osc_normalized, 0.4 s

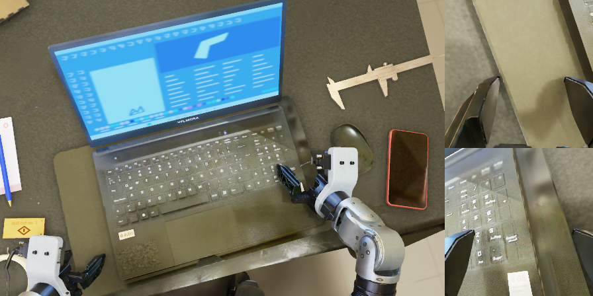R 313 -191 40, 65 35 -68, 8 -92 -39, 82. L 155 178 21, 56 -33 -76, -10 -94 33, 56. Camera 150 3 857, 24 -6 -97, 2 -100 7

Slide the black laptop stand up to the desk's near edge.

[-0.025, -0.020, -0.002, -0.004, 0.003, 0.025, -1.00, -0.057, 0.001, 0.004, -0.002, 0.002, -0.001, -0.31]
